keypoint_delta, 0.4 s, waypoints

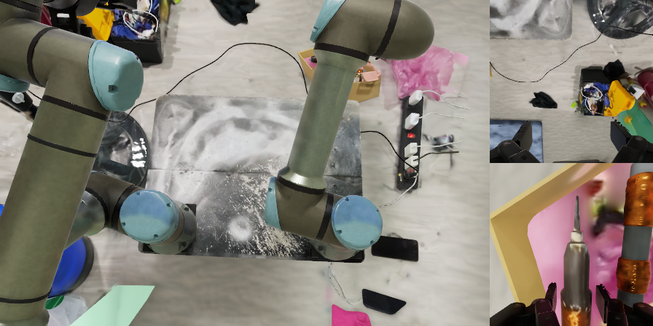R 305 1174 805, 0 100 0, 1 0 -100, 47. L -280 544 495, 1 86 51, -100 0 3, 88. Camera 981, -2 95 30, 100 2 0

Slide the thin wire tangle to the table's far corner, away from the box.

R501451500498500496499499505
